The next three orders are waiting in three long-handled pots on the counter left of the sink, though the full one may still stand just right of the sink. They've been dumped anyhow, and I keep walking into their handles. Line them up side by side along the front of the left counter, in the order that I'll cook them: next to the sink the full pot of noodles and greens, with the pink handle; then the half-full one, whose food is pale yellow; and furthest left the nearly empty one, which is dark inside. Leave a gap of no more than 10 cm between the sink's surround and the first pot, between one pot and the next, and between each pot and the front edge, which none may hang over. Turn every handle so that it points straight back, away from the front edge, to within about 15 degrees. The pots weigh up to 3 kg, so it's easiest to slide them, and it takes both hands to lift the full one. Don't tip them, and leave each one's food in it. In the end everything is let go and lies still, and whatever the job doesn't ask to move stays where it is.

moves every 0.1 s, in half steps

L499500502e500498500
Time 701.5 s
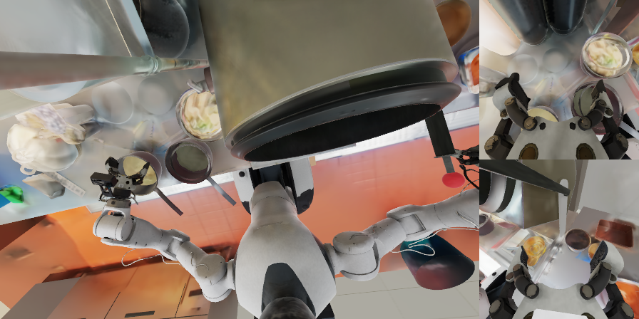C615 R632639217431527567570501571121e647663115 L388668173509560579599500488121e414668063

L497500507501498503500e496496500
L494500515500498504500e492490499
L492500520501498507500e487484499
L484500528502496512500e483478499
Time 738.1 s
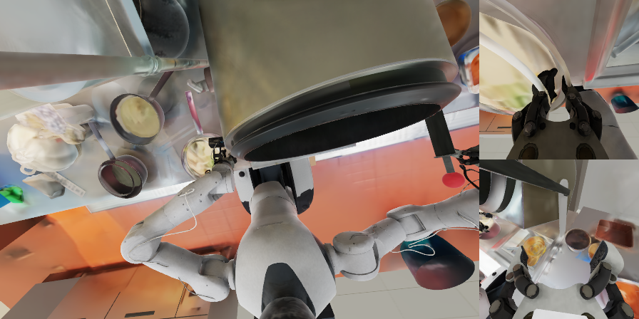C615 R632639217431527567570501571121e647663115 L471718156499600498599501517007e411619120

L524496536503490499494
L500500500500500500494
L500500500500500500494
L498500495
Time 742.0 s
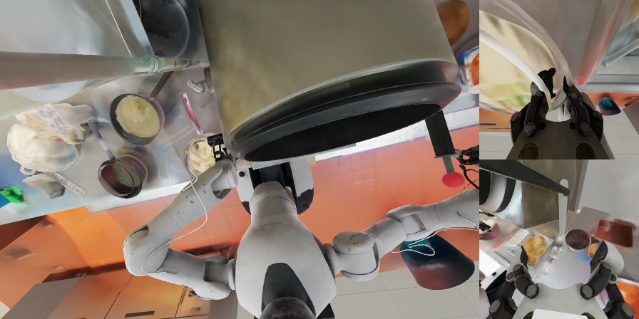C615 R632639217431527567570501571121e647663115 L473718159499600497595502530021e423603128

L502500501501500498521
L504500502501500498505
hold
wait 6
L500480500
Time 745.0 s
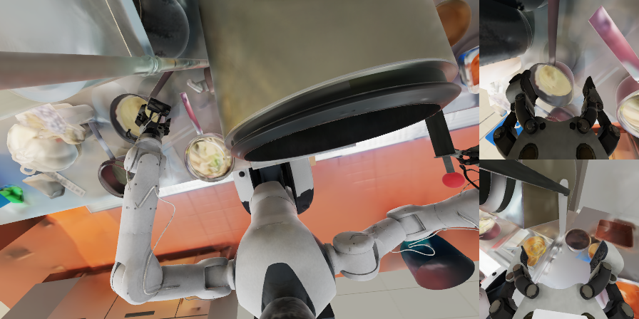C615 R632639217431527567570501571121e647663115 L405692210477589539576541450090e424588121

L438518561504518517500
L454514542504512512500
L466510529503508508500
L482506512
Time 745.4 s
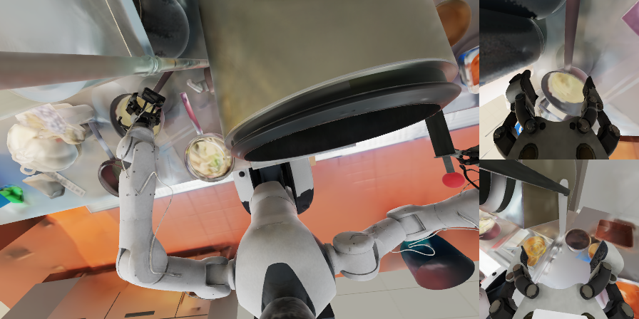C615 R632639217431527567570501571121e647663115 L397694218475587543568548445090e426595126

L490500502
hold
hold
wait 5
L508522518500500500467
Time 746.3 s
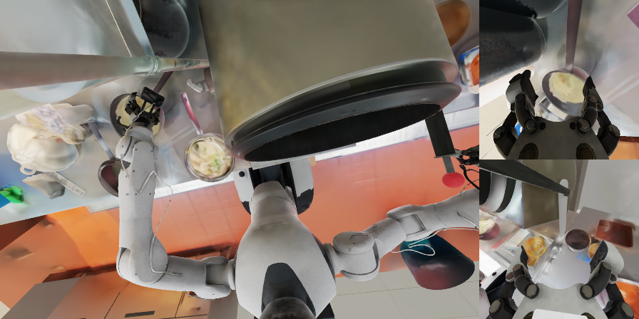C615 R632639217431527567570501571121e647663115 L397694218474586543568548444090e426595127

L518546536500500500467
L526574541498500499478
L522584542498500499494
L512574529
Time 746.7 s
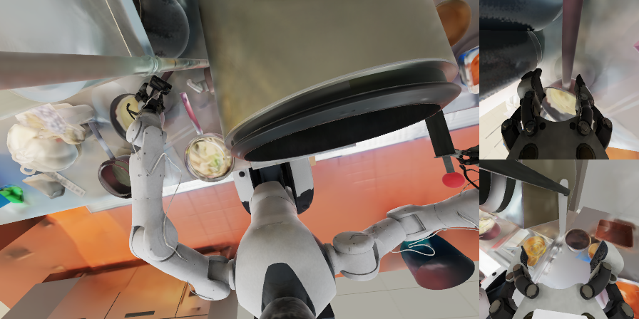C615 R632639217431527567570501571121e647663115 L400707227474586543568548444057e430608135

L504560517
L497548512
L498546510
L499542508
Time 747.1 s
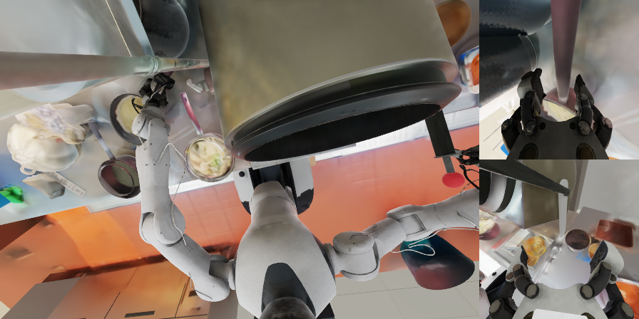C615 R632639217431527567570501571121e647663115 L399717229474586543568548444057e432618138

L500538506
L501524503500500500460
L502510501500500500460
L502502501501500498460
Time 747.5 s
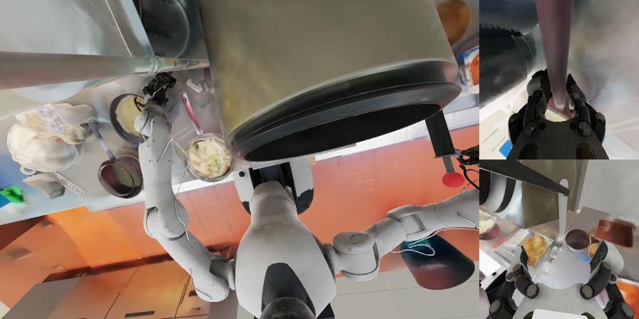C615 R632639217431527567570501571121e647663115 L399720230474587543568548444023e433623139

L502502501501500498476
L501500503500500500480
L499500502500500500480
L500500500500500500480
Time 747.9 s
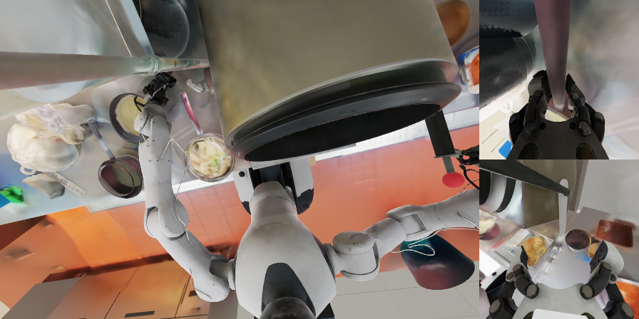C615 R632639217431527567570501571121e647663115 L399720230474587543568548444022e433623139

hold
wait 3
L500494500
L500486500
L496486494500494500490
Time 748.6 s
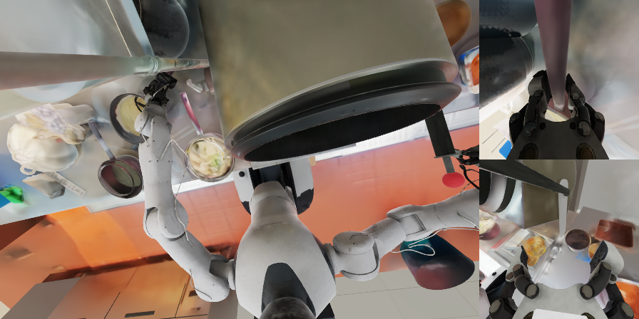C615 R632639217431527567570501571121e647663115 L399720229474587542568547444022e433622139

L489488491502486501490
L482492482502478501490
L478492474502474501490
L472492464501470498490
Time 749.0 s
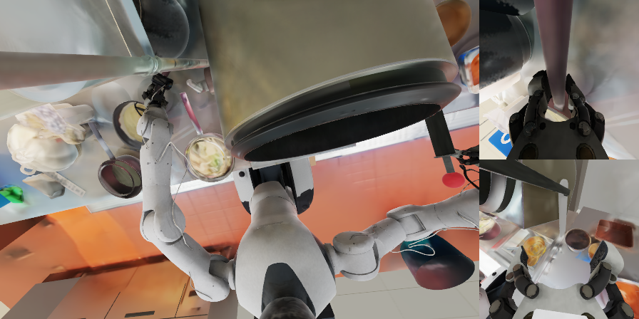C615 R632639217431527567570501571121e647663115 L396720224467586538575548455022e432619138

L469492459501466498490
L466492451500462500490
L468494448500462500490
L468494448501462498490
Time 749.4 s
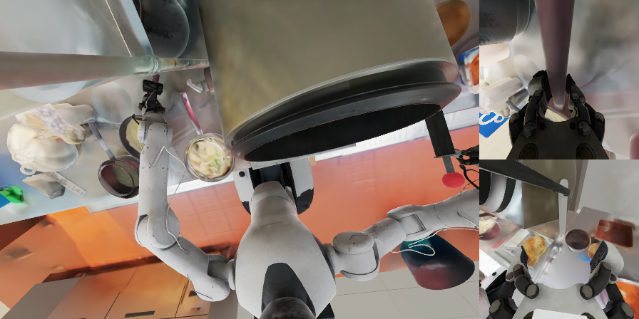C615 R632639217431527567570501571121e647663115 L390720214458586528585548477022e428616135

L466494447501462498490
L465494444500462500490
L466494440500464500490
L467494439501464498490
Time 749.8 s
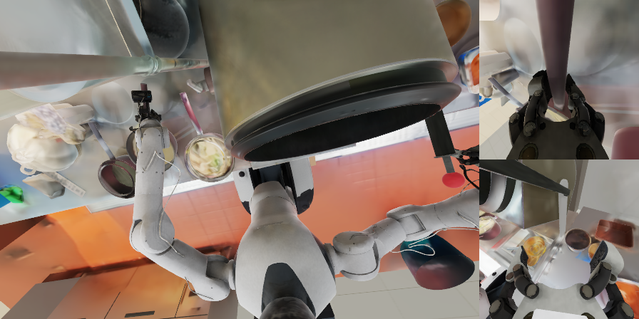C615 R632639217431527567570501571121e647663115 L383719202452586516588548500022e424614132

L466494436501462498490
L467496434500462500490
L469498435500466500490
L474500444500472500490
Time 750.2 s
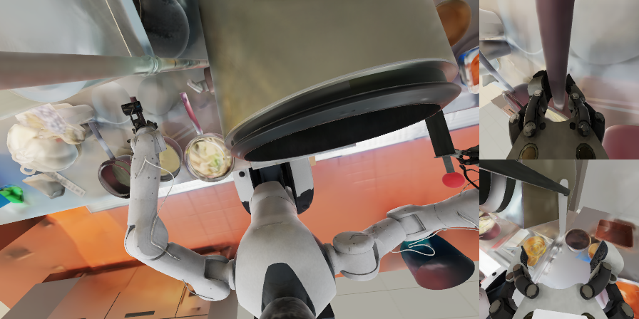C615 R632639217431527567570501571121e647663115 L377719190450586505585548520022e421612129

L475500451500476500490
L484500465501482498490
L489500474501486498490
L495498487500492500527
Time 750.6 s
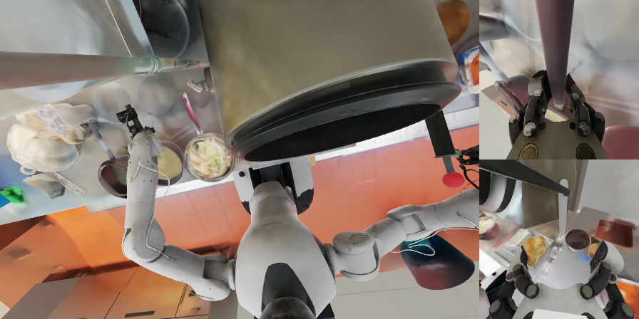C615 R632639217431527567570501571121e647663115 L373720182450586499582548531024e418611126

L498498495500496500527
L498498499500498500521
L500500500500500500505
hold
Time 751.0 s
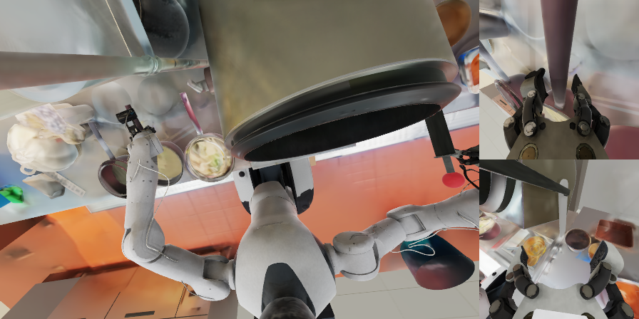C615 R632639217431527567570501571121e647663115 L373720182449586498582548532046e418611126

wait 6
L504482500
L509466499
L514436502
L518416499
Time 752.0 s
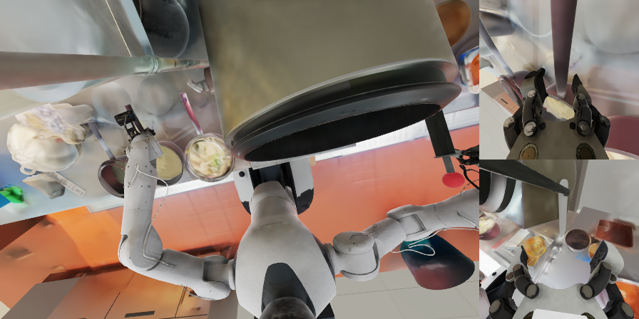C615 R632639217431527567570501571121e647663115 L376713182450586498582548531046e418606124

L519400501508500497540
L517394496513502495540
L509390489514502493540
L507390488514504493540
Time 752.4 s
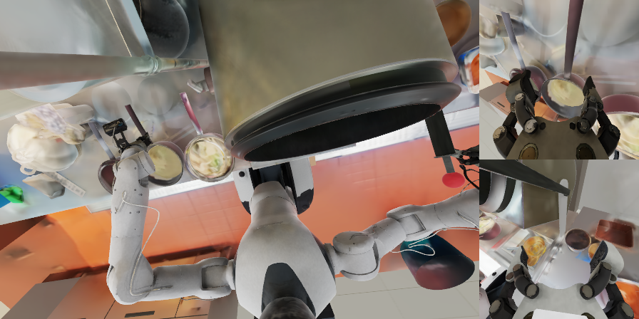C615 R632639217431527567570501571121e647663115 L380690181453588506584542533097e416590112

L502390486516504494531
L501392483516502494516
L499392482514502493500
L499392482514504493500
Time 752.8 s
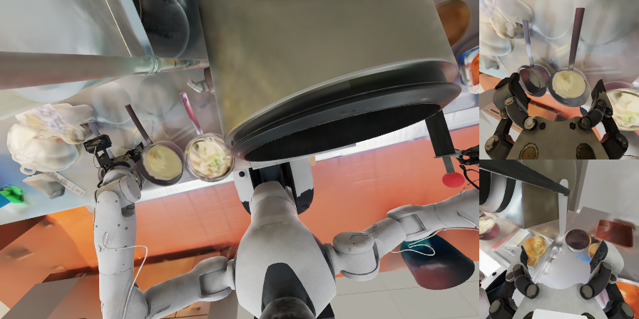C615 R632639217431527567570501571121e647663115 L380671178458590514587535535120e414580097

L496408483513502495500
L497422486512502496500
L498446490508502497500
L497462492
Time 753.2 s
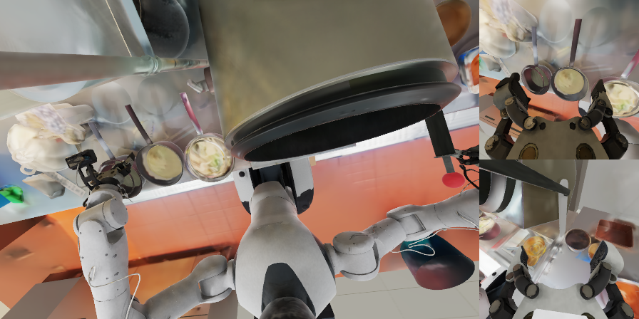C615 R632639217431527567570501571121e647663115 L380654175461589522589530535120e414576085

L498482495
L498494499
hold
hold
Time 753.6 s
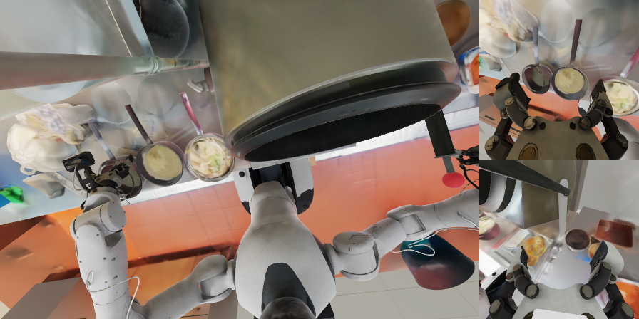C615 R632639217431527567570501571121e647663115 L380653175461589523589529535120e414576084

hold
hold
hold
hold
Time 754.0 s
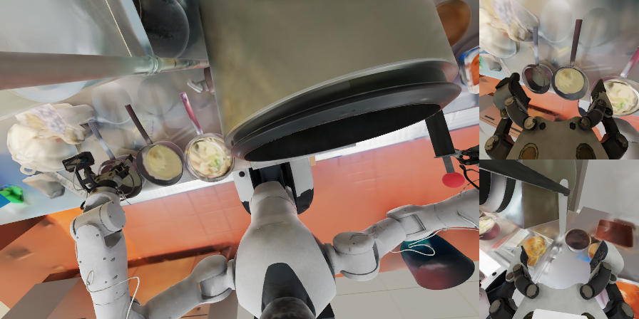C615 R632639217431527567570501571121e647663115 L380653175461589523589529536120e414576084

hold
hold
hold
hold
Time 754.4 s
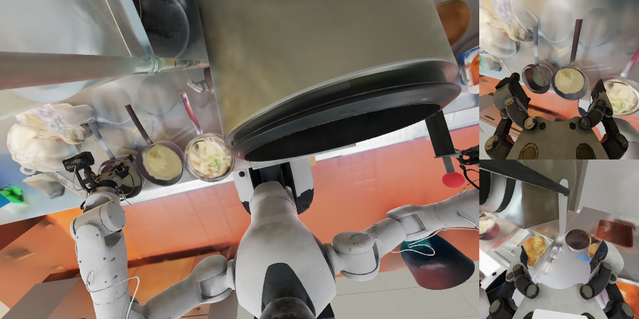C615 R632639217431527567570501571121e647663115 L380653175461589522589529536120e414576084

hold
hold
hold
hold
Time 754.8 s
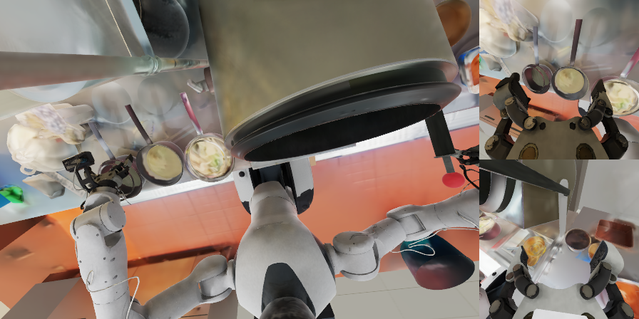C615 R632639217431527567570501571121e647663115 L380653175461589522589529536120e414576084

done
